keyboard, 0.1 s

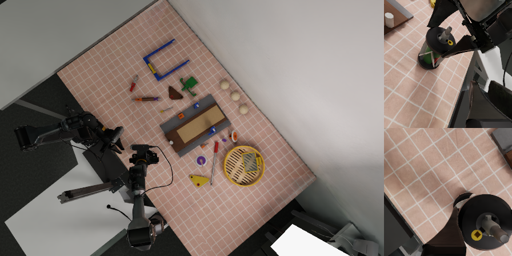R -233 1284 46, -1 94 35, 100 0 3, 70. L -351 1219 68, 52 61 -60, -41 -44 -80, 17. Camera 1400, 0 99 14, 100 0 0

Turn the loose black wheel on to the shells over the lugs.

R> d1 e3 x41
